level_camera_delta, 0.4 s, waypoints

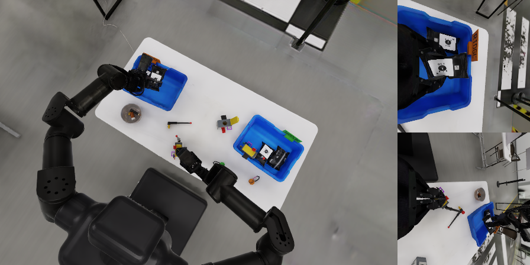R -105 1032 88, -51 70 49, 70 0 72, 0. L -251 1070 487, 20 89 41, 90 0 -43, 61. Camera 1152, 0 98 17, 100 0 0

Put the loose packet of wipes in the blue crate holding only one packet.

R499501500500501500500 L500525500500500500458
